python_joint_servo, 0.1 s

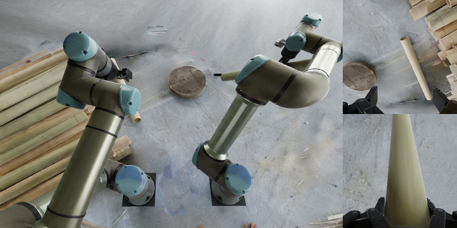R joints 49 -60 69 -99 -89 -261, 617 -577 344, 1 2 -100, 65 -76 -1, 65. L joints 72 -127 113 -104 -82 -16, 374 279 548, 46 1 -89, -1 100 0, 87. Camera -162 35 1107, 54 2 -84, 0 -100 -2
right.servo_j([0.854, -1.046, 1.197, -1.723, -1.550, -4.562])
right.gripper.move(0.065)
left.servo_j([1.257, -2.209, 1.973, -1.808, -1.426, -0.276])
left.gripper.move(0.087)

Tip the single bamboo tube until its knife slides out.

right.gripper.move(0.024)
